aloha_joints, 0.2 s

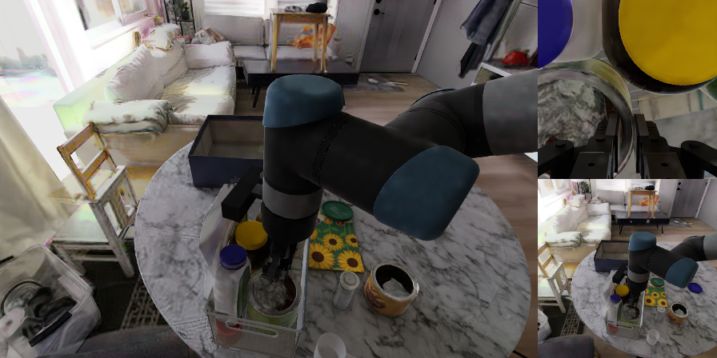R joints -172 -74 107 -123 -90 -21, 524 207 134, 0 0 -100, 49 -87 0, 9. Camera 349 394 518, 60 -51 -62, -63 -78 3
[-3.005, -1.296, 1.863, -2.141, -1.569, -0.371, 0.11]

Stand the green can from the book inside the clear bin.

[-3.007, -1.279, 1.882, -2.174, -1.569, -0.369, 0.00]
